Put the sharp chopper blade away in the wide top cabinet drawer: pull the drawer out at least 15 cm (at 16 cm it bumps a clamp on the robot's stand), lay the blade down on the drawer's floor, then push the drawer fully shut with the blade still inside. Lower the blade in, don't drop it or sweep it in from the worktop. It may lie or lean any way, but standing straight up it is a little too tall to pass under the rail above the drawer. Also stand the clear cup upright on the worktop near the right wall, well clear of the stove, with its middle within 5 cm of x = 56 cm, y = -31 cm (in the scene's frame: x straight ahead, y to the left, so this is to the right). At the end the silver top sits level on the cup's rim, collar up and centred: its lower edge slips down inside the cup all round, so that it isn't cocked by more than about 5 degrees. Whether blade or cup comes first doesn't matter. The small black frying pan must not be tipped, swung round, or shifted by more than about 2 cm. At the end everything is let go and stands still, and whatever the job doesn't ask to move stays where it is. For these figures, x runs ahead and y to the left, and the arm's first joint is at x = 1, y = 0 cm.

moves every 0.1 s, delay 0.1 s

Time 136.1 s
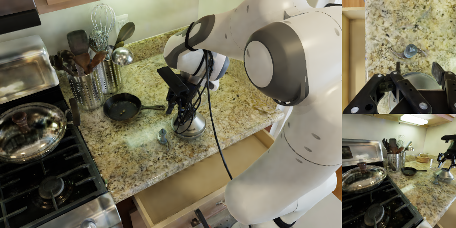C547 R498694420461590479453500588056e553567341

R483534488494500510500
R483539488495500508500
R484539489496500505500
R485536492498500502500
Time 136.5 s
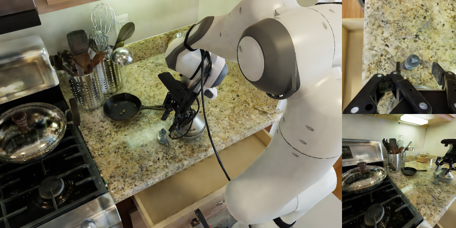C547 R493700417451584475453500588056e551568346

R485532494
R488524497
R492517499
R495512501
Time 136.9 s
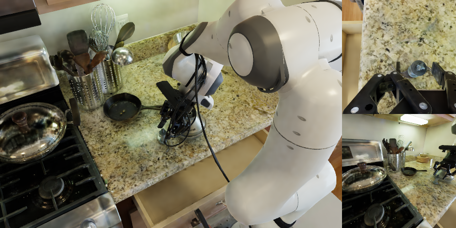C547 R490707414449582472453501588056e548570351

R497509503
R497507502
R498506501
R499503500
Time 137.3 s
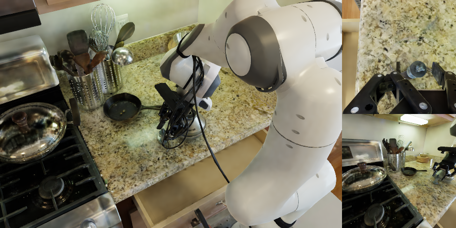C547 R489709415450583474453500588056e547571352

hold
hold
hold
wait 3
R500499500499500500460
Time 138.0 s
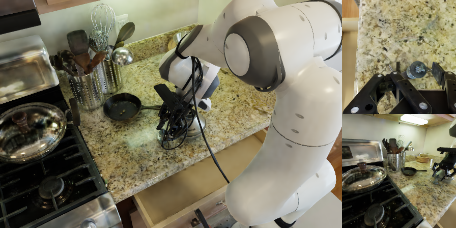C547 R489710415451583474453500588056e547571353

R500499500499500500460
R500499500499500500460
R500500499499500500460
R500500499499500500466
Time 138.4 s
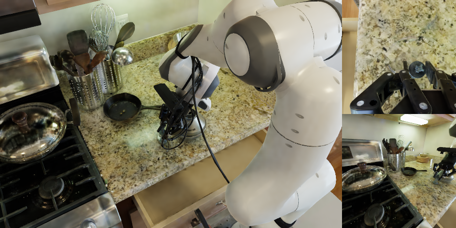C547 R489710415451583474453500588031e547571353

R501500499499500500473
R501500499499500500473
R501500499499500500473
R501490499
R501481499
